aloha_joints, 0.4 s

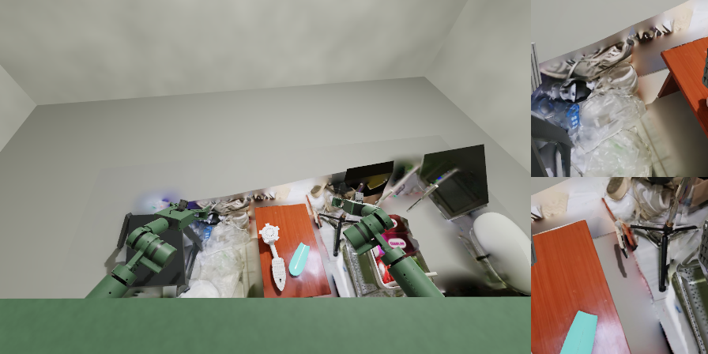R joints 108 -99 67 70 -25 -58 -136, 608 -338 456, 62 -8 -78, -20 -98 -5, 85. L joints -81 -93 117 -92 20 40 -18, 603 273 444, 70 -19 -69, -26 -97 0, 85. Torso joints 270. Base. Camera 114 2 1261, 62 -1 -79, 0 -100 0
[-1.407, -1.626, 2.035, -1.613, 0.341, 0.697, -0.308, 1.00, 1.881, -1.734, 1.162, 1.226, -0.431, -1.016, -2.369, 1.00, 0.270, 0.000, 0.000, 0.000]

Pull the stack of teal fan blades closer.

[-1.480, -1.679, 2.156, -1.436, 0.322, 0.613, -0.251, 1.00, 1.886, -1.890, 1.127, 1.039, -0.585, -1.086, -2.143, 1.00, 0.270, 0.000, 0.000, 0.000]
